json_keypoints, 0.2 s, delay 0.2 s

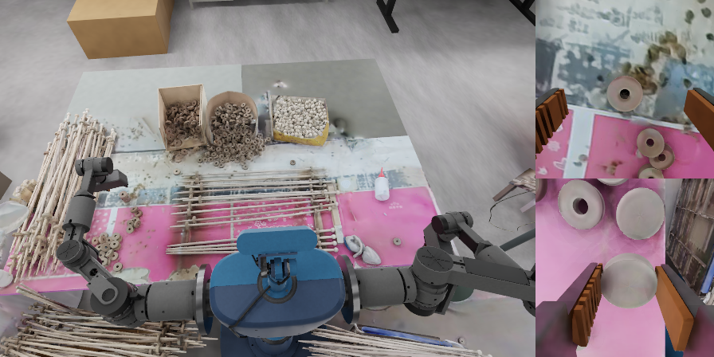R 199 -612 43, 0 0 -100, -99 13 0, 29. L 547 642 104, 32 6 -95, 21 -98 1, 68. Camera -179 25 1212, 55 -3 -84, -6 -100 -1
{"right": {"points": [199.2, -611.6, 162.7, 223.1, -615.3, 42.7, 174.6, -608.8, 42.8]}, "left": {"points": [509.3, 634.4, 217.6, 556.4, 598.5, 104.3, 538.2, 684.6, 103.7]}}

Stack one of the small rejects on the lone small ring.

{"right": {"points": [249.3, -547.4, 160.2, 268.9, -548.5, 39.9, 226.8, -545.6, 40.4]}, "left": {"points": [509.1, 634.5, 217.5, 556.1, 598.9, 104.2, 538.2, 684.4, 103.6]}}
